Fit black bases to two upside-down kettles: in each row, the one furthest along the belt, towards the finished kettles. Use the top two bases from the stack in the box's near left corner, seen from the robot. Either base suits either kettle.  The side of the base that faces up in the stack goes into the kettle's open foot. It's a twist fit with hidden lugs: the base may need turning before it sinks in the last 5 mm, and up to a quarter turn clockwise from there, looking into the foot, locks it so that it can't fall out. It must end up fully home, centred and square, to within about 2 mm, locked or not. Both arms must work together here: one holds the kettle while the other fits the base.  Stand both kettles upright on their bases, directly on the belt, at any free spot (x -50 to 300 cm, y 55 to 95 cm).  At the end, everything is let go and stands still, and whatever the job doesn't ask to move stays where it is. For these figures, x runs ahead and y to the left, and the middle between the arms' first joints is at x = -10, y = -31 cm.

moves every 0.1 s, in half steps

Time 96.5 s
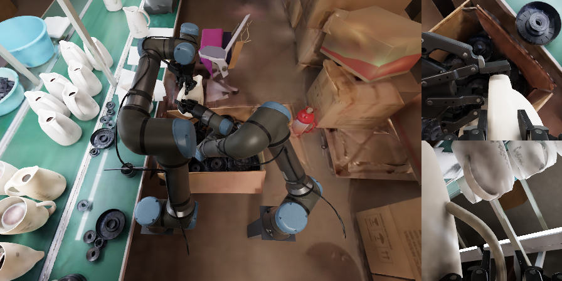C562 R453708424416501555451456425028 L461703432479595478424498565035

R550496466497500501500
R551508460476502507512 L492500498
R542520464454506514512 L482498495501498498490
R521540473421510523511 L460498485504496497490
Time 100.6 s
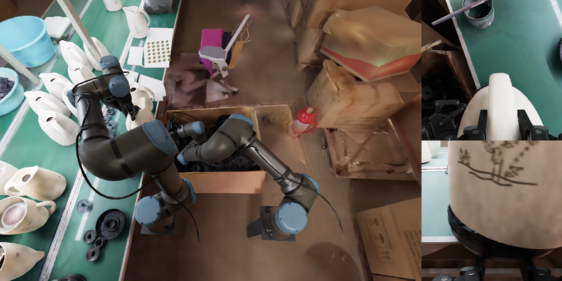C562 R408773406406535505505500600040 L390720401497597477408506538034

R498492499 L488526468521498491490
R498494499 L487526466521500491490
R498494499 L487524466518500492490
R498494499 L488522471515500494490
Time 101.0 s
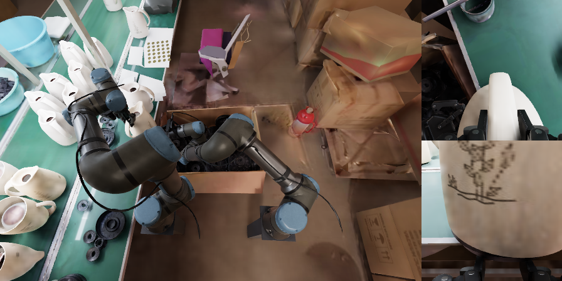C562 R408773406406535505505500600040 L388725395502599489408506539034

R500496500 L492516477512500495490
L497508489506500497514
L498504495503500499511
L500500500500500500511
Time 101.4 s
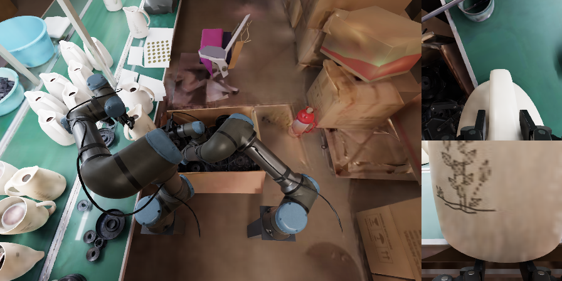C562 R408773406406535505505500600040 L387726393504600493408506539043

L500502500500500500506
hold
hold
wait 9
L500502496503498499500
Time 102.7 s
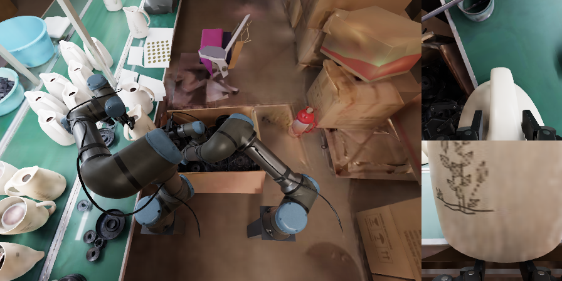C562 R408773406406535505505500600040 L387727393504600493408506539045

L499504493507498499500
L498506492512498499500
L498504492512500499500
L498502495507500499460
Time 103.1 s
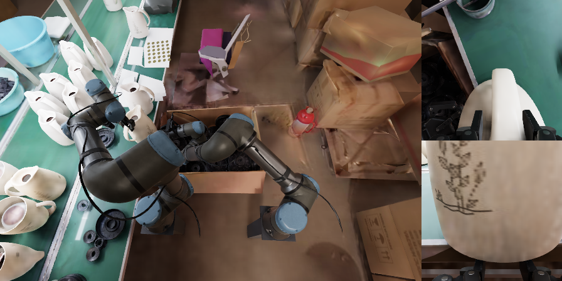C562 R408772406406534505505500600040 L387728391505600499408505538045

L498498499504500500460
L499496502502500501460
L499496502502500501466
L499496502500500500466
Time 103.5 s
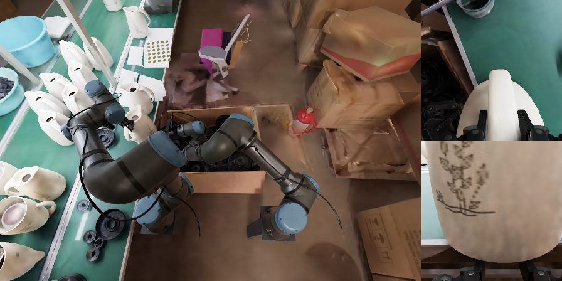C562 R408772406406534505505500600040 L387728391505600500408505538035

L499496502500500500466
hold
hold
hold
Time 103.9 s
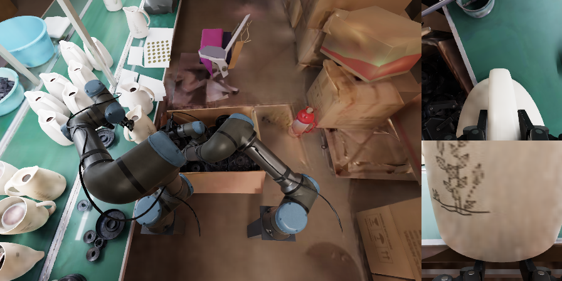C562 R408772406406534505505500600040 L387728391505600499408505538035

hold
L491498504502516501490
L484498509502532501490
L471498516503554499490
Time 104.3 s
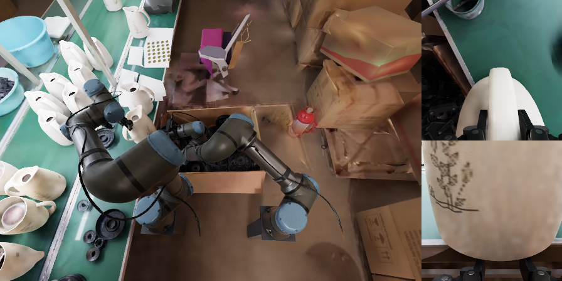C562 R408772406406534505505500600040 L385727393505600500413504550035

L466500520503564499490
L466502525503572499490
L470504529503572499490
L474504531503572499490
